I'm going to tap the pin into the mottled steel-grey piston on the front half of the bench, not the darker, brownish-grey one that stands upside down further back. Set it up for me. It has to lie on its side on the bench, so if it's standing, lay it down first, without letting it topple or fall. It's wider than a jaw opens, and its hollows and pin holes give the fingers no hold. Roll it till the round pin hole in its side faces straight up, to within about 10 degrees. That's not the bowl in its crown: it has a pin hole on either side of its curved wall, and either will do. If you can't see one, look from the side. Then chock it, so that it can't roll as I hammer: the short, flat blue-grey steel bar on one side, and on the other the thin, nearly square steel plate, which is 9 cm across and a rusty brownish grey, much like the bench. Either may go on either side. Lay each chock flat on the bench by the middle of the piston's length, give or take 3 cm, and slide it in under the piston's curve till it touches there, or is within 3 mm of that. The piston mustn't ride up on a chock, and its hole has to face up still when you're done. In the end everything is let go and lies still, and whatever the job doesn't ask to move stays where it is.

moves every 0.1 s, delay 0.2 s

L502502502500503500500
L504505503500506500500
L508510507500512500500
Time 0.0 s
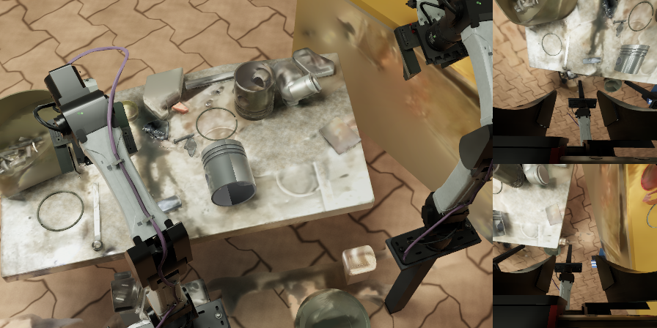C556 R600742473486590542593499536087 L434739413483589542594501535087

L511514510501518500500
L517514514503524500500
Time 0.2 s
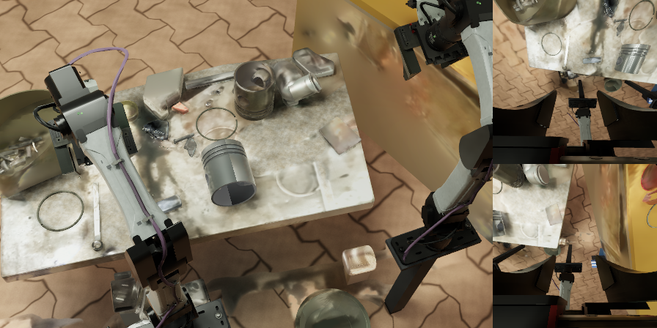C556 R600742473486590542593499536087 L433740413484589542594501535087

L520513517504528500500
L521511517506530500500
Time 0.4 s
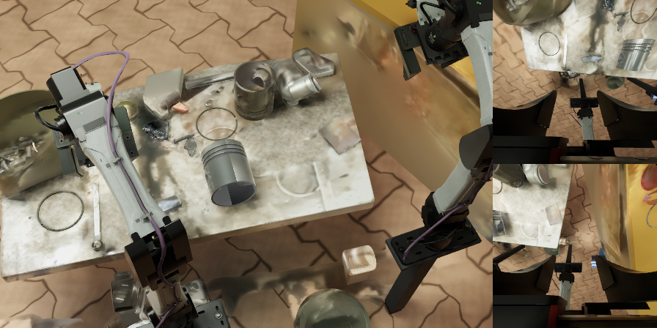C556 R600742473486590542593499536087 L434744414488591540596501528087

L522510517506531500500
L522511517506531500500
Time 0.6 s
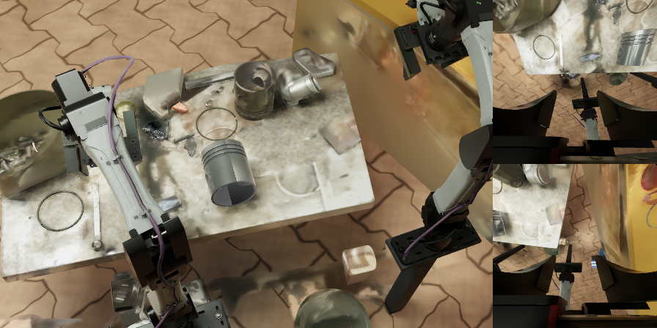C556 R600742473486590542593499536087 L437748416493591540599500516087

L523510517506531500500
L523512517506531499500
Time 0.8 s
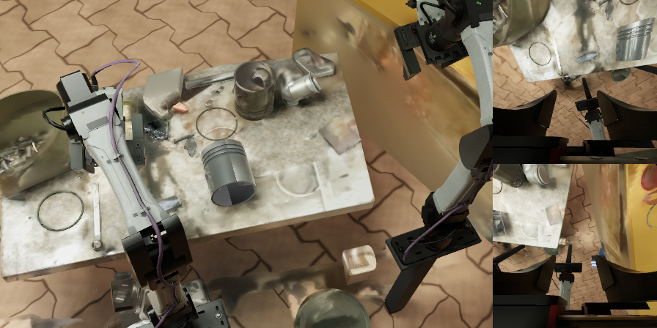C556 R600742473486590542593499536087 L439751418499591541600499503087

L522513517506531499500
L522515518505531498500
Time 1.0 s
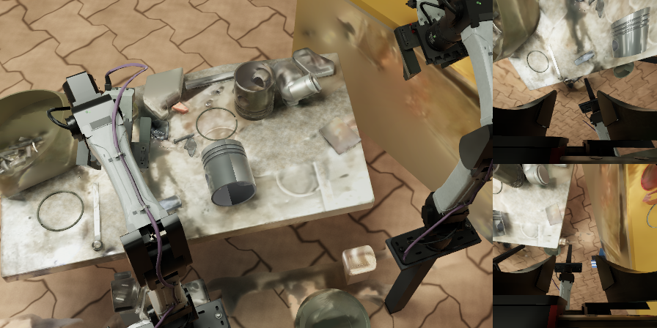C556 R600742473486590542593499536087 L442754420505591542599499490087

L522516518504532498500
L523519519503532497500
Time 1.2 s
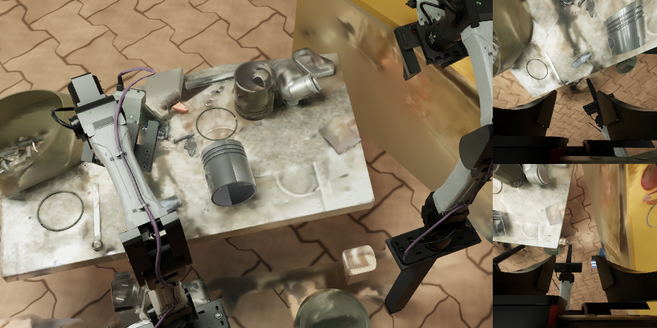C556 R600742473486590542593499536087 L444756421510590542597500477087

L523521517502531497500
L524521516502531497500
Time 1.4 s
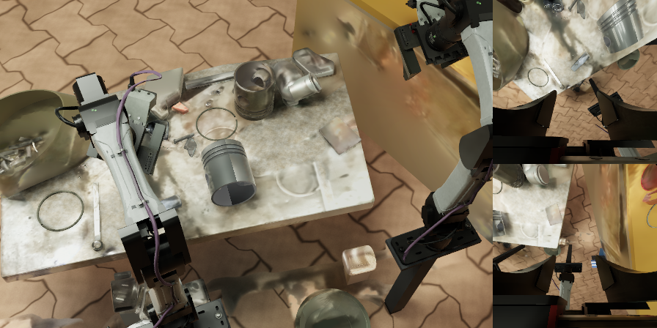C556 R600742473486590542593499536087 L447758424516590541593500463087

L524520516503531497500
L524520516503531496500
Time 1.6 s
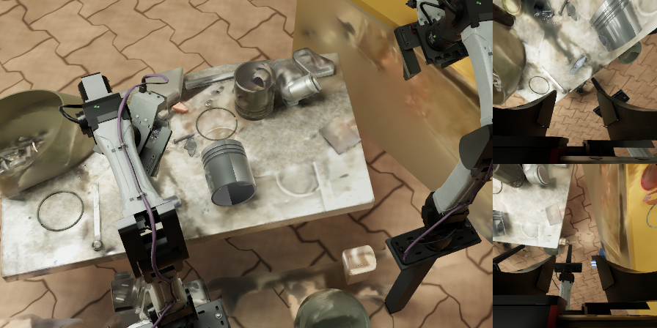C556 R600742473486590542593499536087 L449762426522590538587500451087

L524520515502531496500
L524521514502531496500
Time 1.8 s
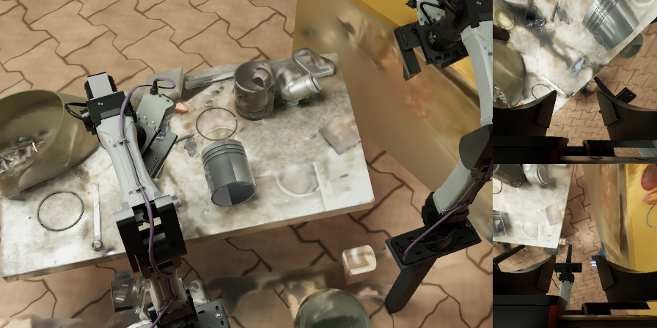C556 R600742473486590542593499536087 L451765428527590535580500440087

L525520513501531496500
L524518512502530496500
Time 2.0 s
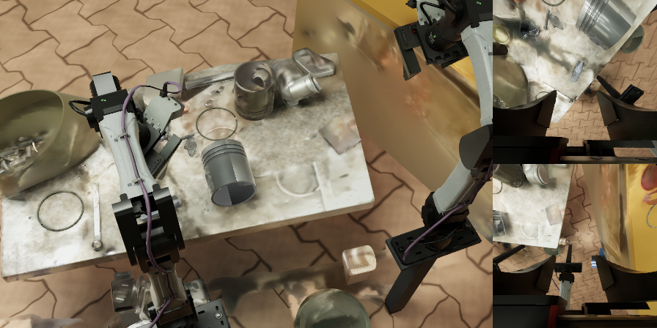C556 R600742473486590542593499536087 L454768430532589531571499429087

L523516511501527496500
L519510509502523496500
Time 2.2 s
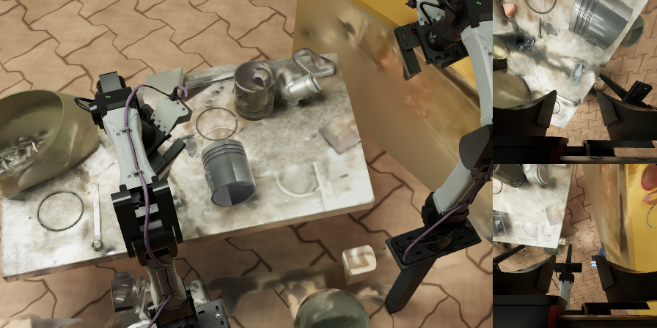C556 R600742473486590542593499536087 L456772432536589526560499420087

L518506508502520495500
L516502507502517495500
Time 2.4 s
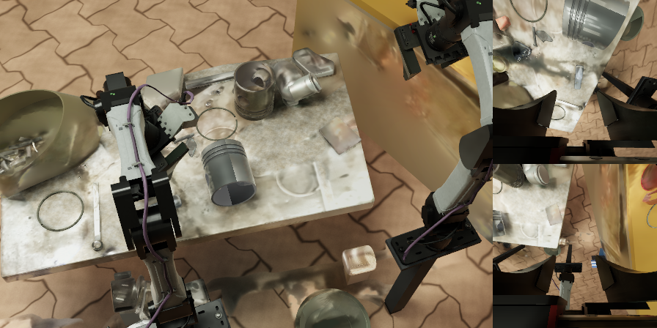C556 R600742473486590542593499536087 L458776434539590521550499414087

L516501505502515495500
L517501503500514495500
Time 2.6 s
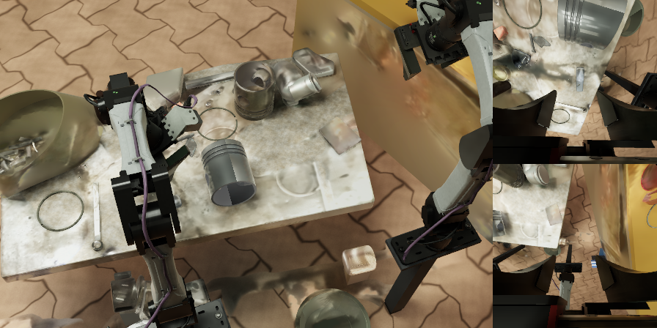C556 R600742473486590542593499536087 L459778435541589519543500410087

L516500501500512495500
L516501501499512495500
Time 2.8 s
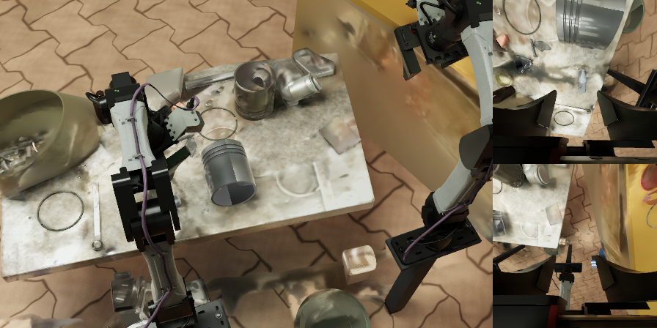C556 R600742473486590542593499536087 L460779437542589518538501407087

L516501499498511495500
L515499498498509495500
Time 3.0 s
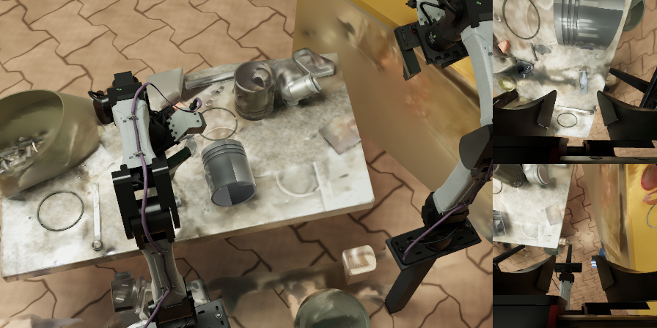C556 R600742473486590542593499536087 L460780438542589517533502406087

L514498496498507494500
L512496495497505494500
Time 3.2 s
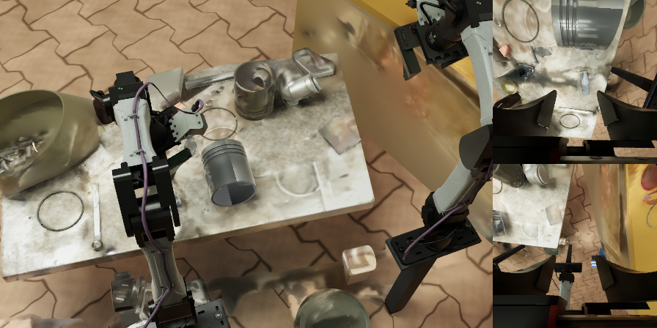C556 R600742473486590542593499536087 L461781438543589515530502404087

L512495494497504494500
L512495494497503494500
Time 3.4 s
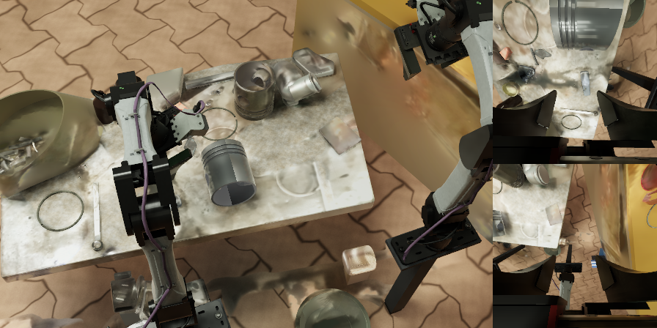C556 R600742473486590542593499536087 L461781439543589515528503404087

L512495493497503495500
L510496494497503495500
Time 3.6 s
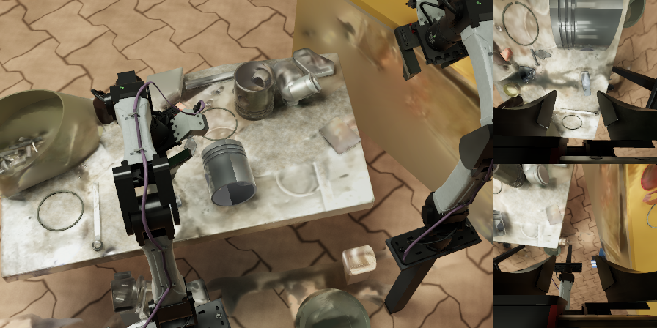C556 R600742473486590542593499536087 L461781439544589515527503404087

L508498495497502497500
L504500496498501498500
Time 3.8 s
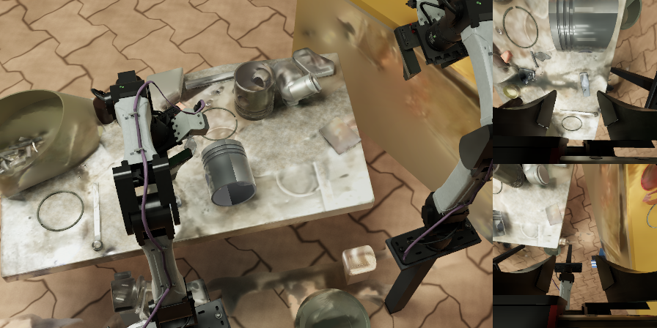C556 R600742473486590542593499536087 L463780438546588513526501403087

L502500497
hold
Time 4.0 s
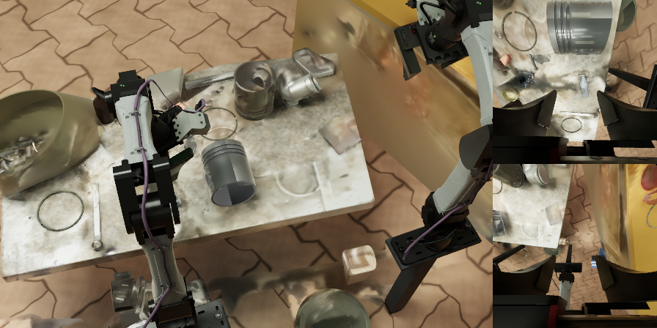C556 R600742473486590542593499536087 L464780438547587512525500403087

hold
hold
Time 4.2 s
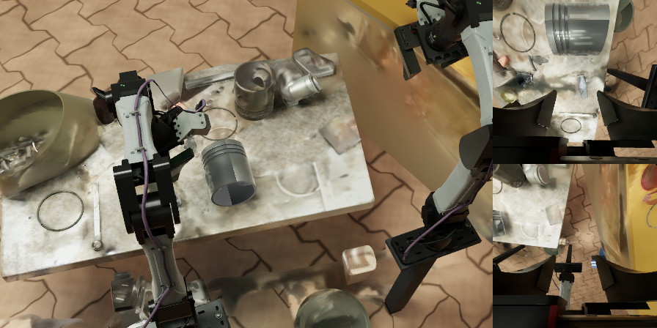C556 R600742473486590542593499536087 L464780437548587511524499403087

hold
R496507501501499500500 L507503502
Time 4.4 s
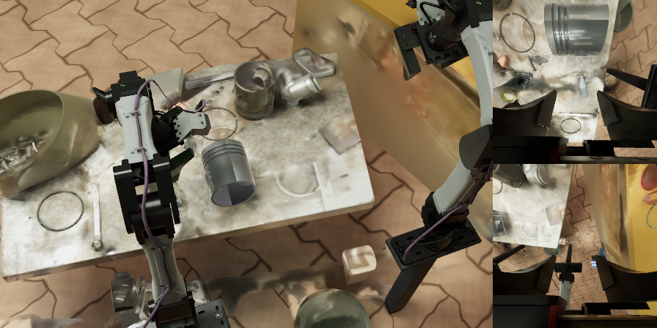C556 R600742473486590542593499536087 L464780437548587511524499403087

R493514501 L515506504
R487526502503498501500 L527510507
R482528503507497501500 L535515510
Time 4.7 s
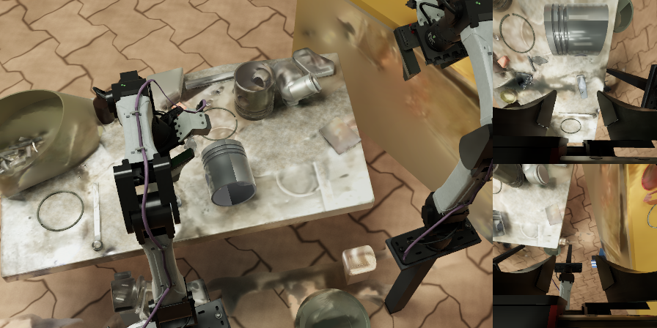C556 R600744474486590540593499536087 L465780437548587510523499403087

R481525505509497502500 L534516511501497501500
R480524510511498502500 L528516512501495501500
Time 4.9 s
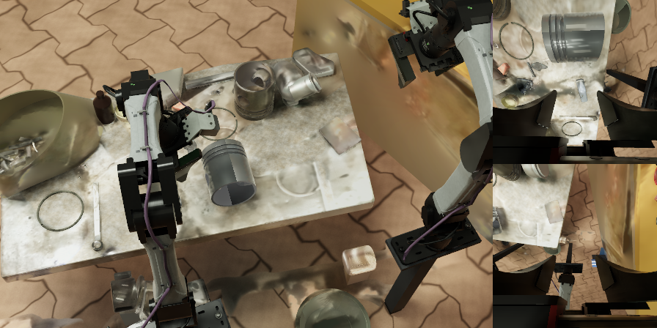C556 R599748473485591538593499537087 L469780438549587509521498402087

R480525513512499503500 L522517513502494501500
R478529513511499503500 L519519512502494501500
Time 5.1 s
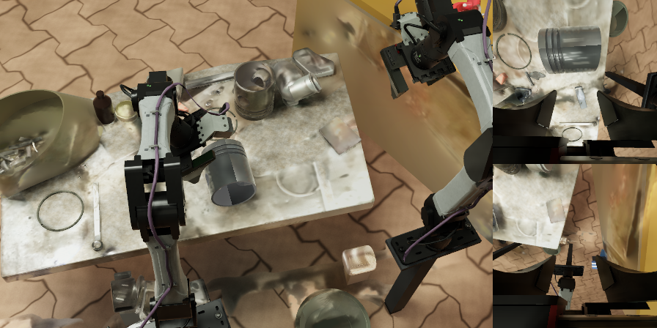C556 R595756472484591538591499541087 L478783438549587506519497402087

R484516512510500503500 L512516510501495501500
R484514514511500503500 L507516509501495501500
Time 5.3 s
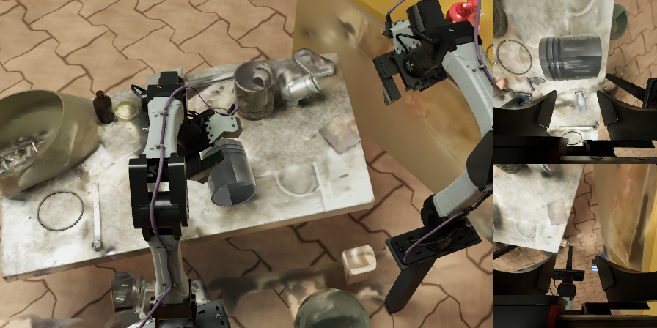C556 R592763472483590539590499543087 L482785439549587507520497402087

R483517514512500503500 L503519508501495501500
R479527510511499502500 L503523506500496501500
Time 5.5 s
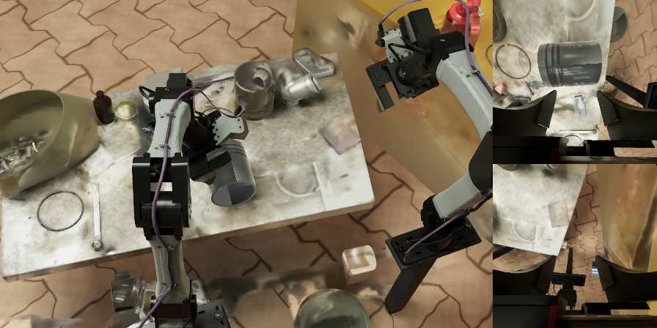C556 R590767473481589541589498545087 L485787440549587507520497402087

R484517510509500502500 L502520505500497501500
R483515513510500503500 L502516506500497502500
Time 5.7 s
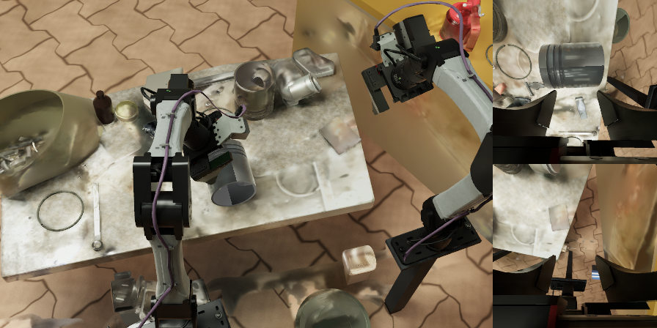C556 R588772473481588543589497546087 L485788440549587508521497402087

R482517515511500504500 L502514506501497502500
R479528511510499503500 L503516505500497502500
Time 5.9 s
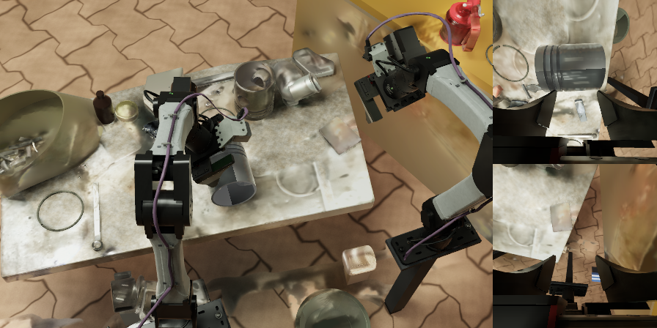C556 R585777473480588543588496548087 L486791440549587507521496402087

R484518510508500503500 L503516504
R482516513509500504500 L507515504
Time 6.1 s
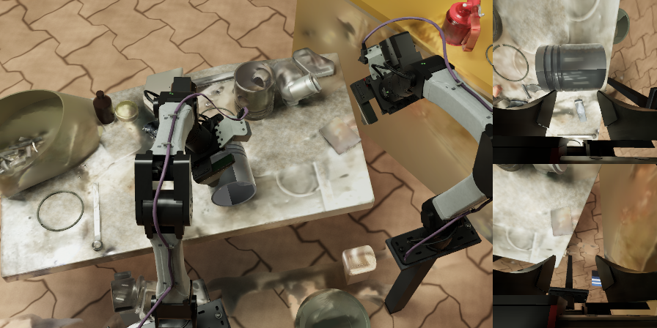C556 R583782474479587545587496549087 L486791440549587507522496403087

R480520516510500504500 L511513505
R477533512509498503500 L515512506
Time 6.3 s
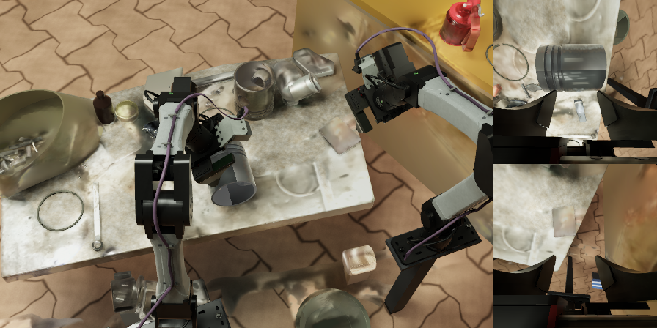C556 R581787474478586547586495551087 L486791440549587507523495403087

R482524510507500502500 L515512506
R481521513508500503500 L522510508
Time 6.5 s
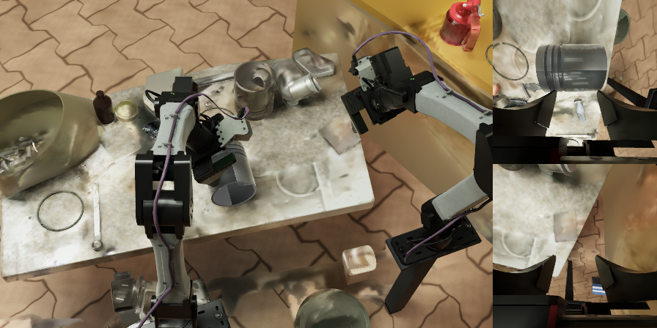C556 R578791475476584549585494552087 L486791440548587508524495403087

R479520516509500504500 L528509509500500500500
R479525513508500503500 L531508509
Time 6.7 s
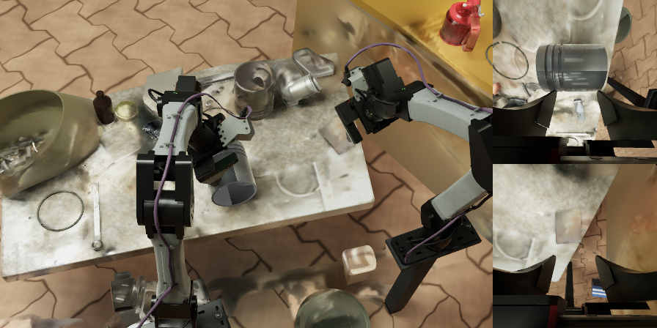C556 R576797474475584549584494554087 L487791441546588508525496403087

R480527511507500502500 L535509510
R479523512507500503500 L534511511498499500500
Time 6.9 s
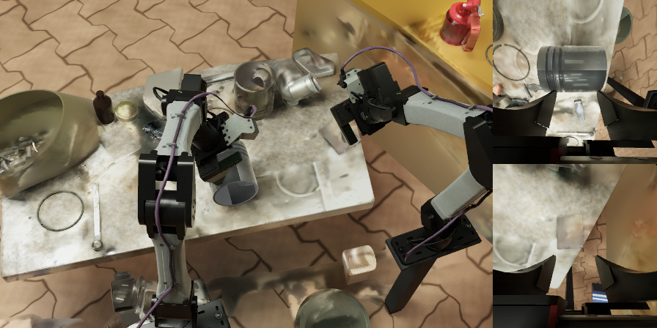C556 R573801476474582551583493555087 L490790441545589509524497403087

R481515513507501504500 L532514511497497501500
R485510512507502504500 L534516510496497501500
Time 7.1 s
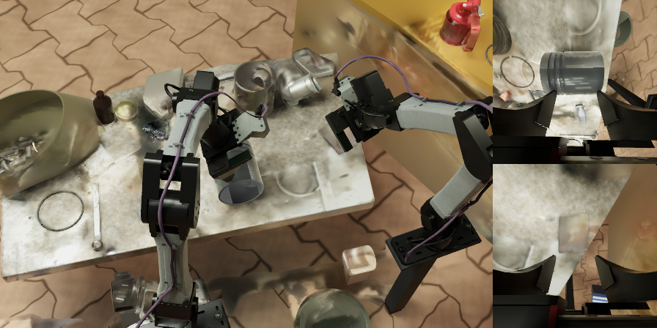C556 R571807476474582551582492556087 L495788443546588509522499402087

R490503510506502503500 L532520509496496502500
R493499508505502502500 L530523509495495503500
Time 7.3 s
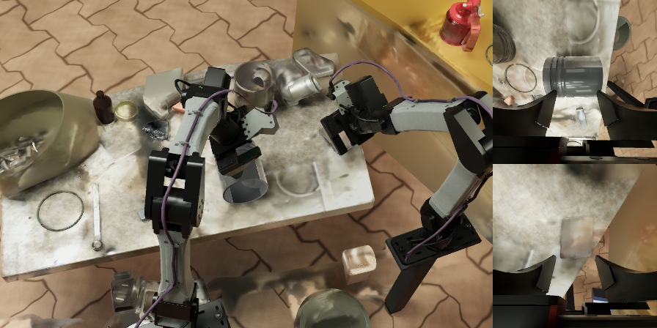C556 R568810476472581551582492557087 L501787444547588509521499402087

R496499505503502502500 L527526509495494504500
R497499503502502501500 L523529508495493505500
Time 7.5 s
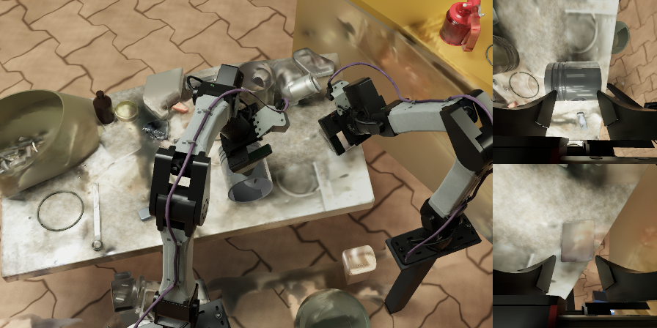C556 R567811478472580553582491557087 L507786446548587509519500402087

R498500502 L515529507495493506500
R498500502 L507529506494492506500
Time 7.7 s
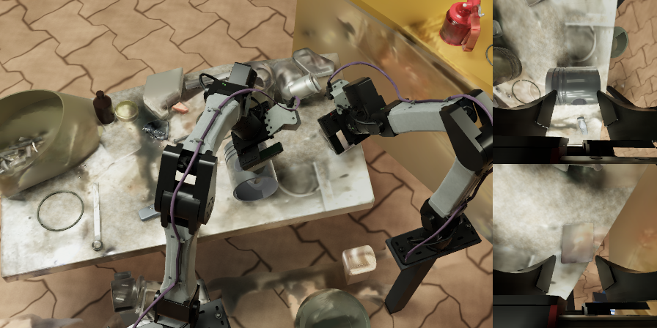C556 R567810478471579554582491557087 L514787447549587509518500402087

R498501502 L500523505495493506500
L496517505496493506500
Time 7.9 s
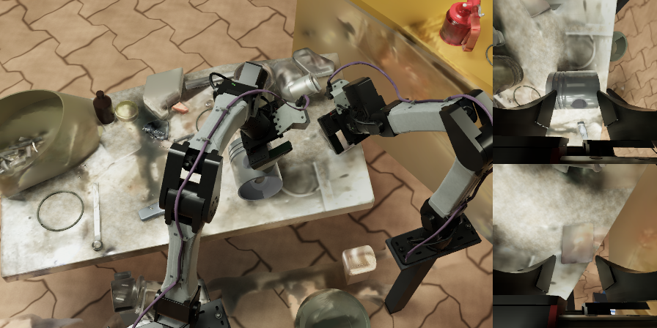C556 R567810478471579555582491556087 L519787448550586509518500402087

L492507505497493505500
L490498506499494504500
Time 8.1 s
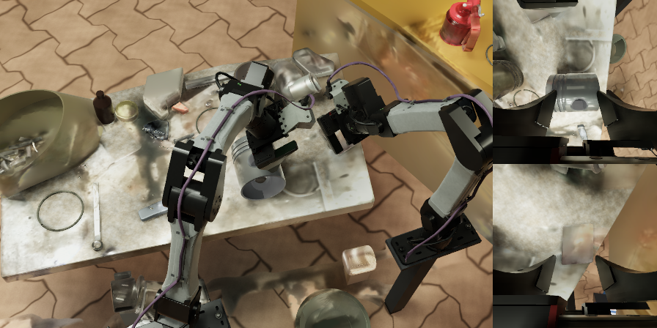C556 R566810479471578555583491556087 L521787448550586509518499402087

L483492505500494504500
L478488503501495503500
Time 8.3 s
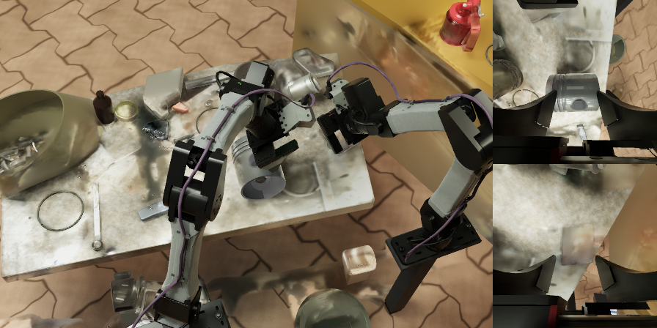C556 R566810479472578556583491555087 L521787448550586508519498402087

L476485504502495502500
L474482506503496502500
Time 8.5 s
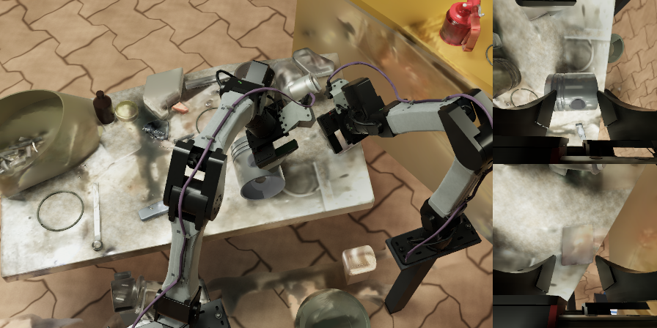C556 R566810479472578556583491555087 L520787447549587506520496402087

L474481506504496502500
L475481506505496502500
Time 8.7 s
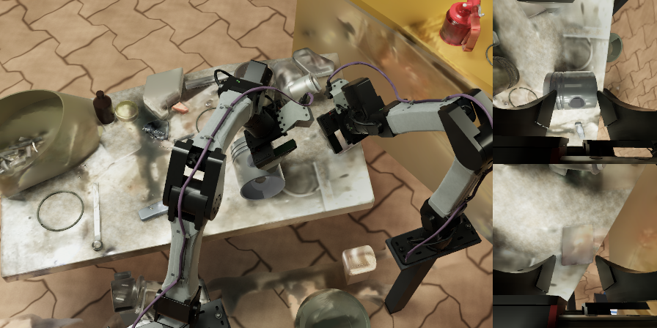C556 R566810479472578556583491555087 L519787447549587505520495402087

L478481506506496502500
L479480506506496502500
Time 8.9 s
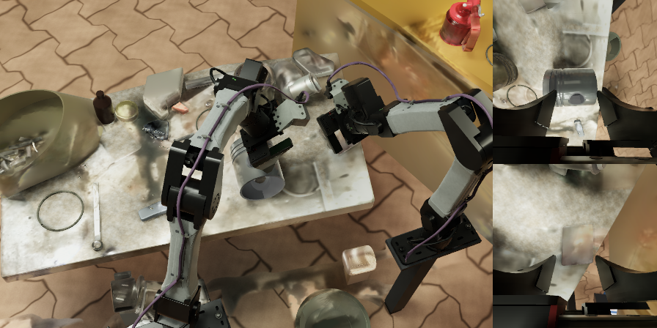C556 R566810479472578556583491555087 L518786447549587504520493402087

L480480505507497502500
L482479505507498502500
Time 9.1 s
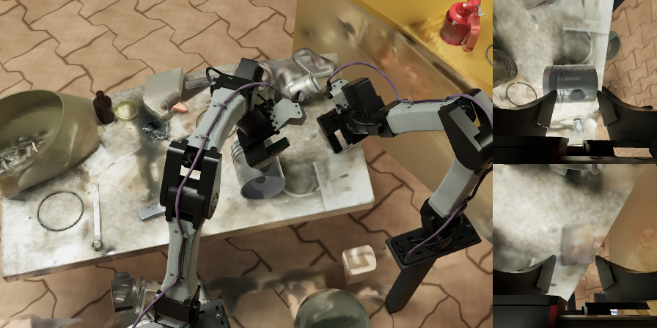C556 R566810479472578556583491555087 L515786446549587504522492403087

L483479506508498502500
L485481507507498502500
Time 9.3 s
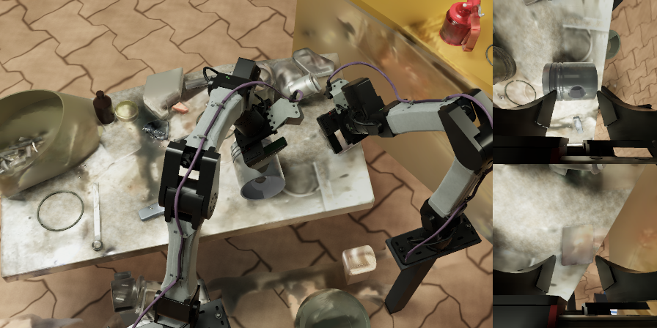C556 R566810479472578556583491555087 L514785446549587504522492403087

L487482508507498501500
L488482508507497501500
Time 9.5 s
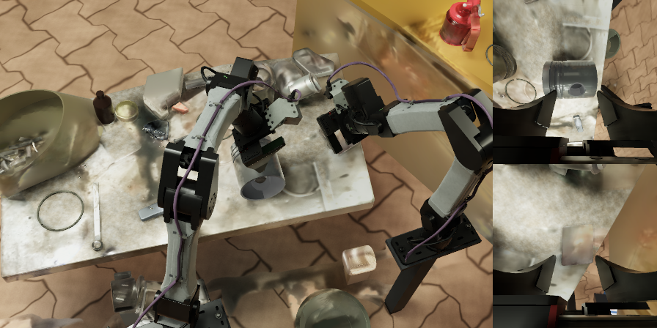C556 R566810479472578556583491555087 L513784446549587504522492403087

L489483509508497501500
L490483509508497501500
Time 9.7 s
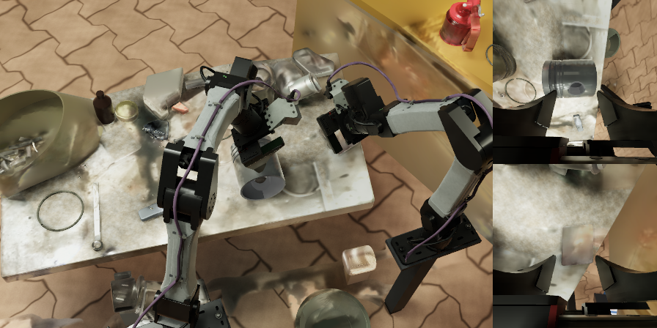C556 R566810479472578556583491555087 L512784446548587503521492403087

L490483509508497501500
L491485508507498501500
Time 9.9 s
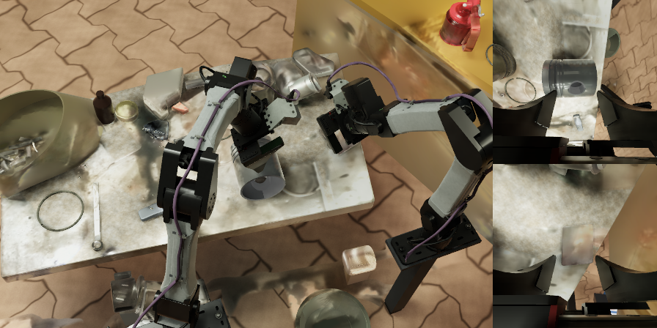C556 R566810479472578556583491555087 L512784446548587504522492403087

L494491507505498501500
L498498506503499501500
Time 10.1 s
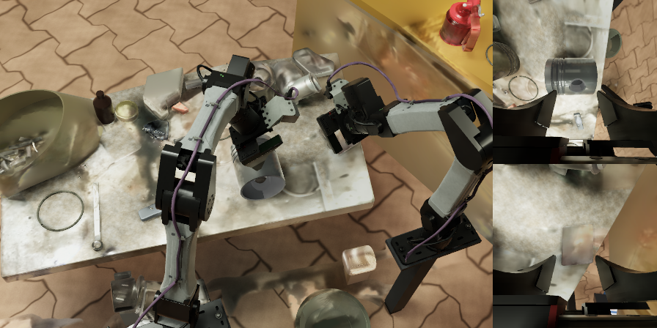C556 R566810479472578556583491555087 L511781446548587507523495403087

L500501505
L501501503
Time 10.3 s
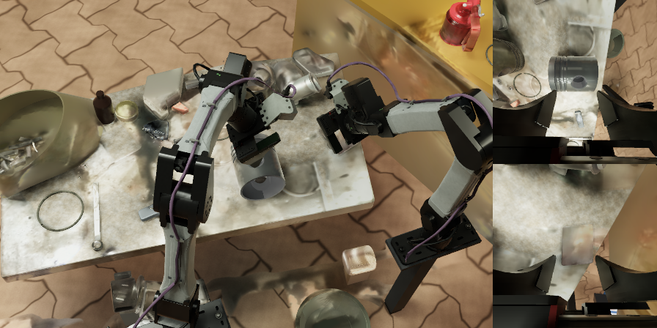C556 R566810479472578556583491555087 L510780447548587509524497403087

L501501503
L501501503
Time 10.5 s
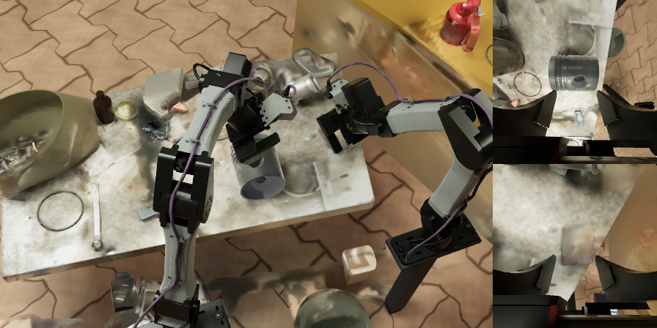C556 R566810479472578556583491555087 L509780447547588509524497403087

L502501502
L501501501
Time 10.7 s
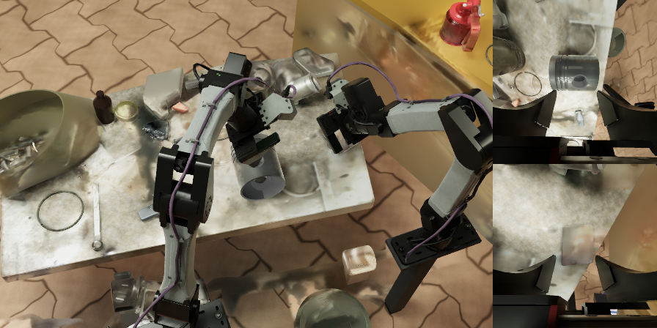C556 R566810479472578556583491555087 L509780447547588510524498403087

L501502501
hold
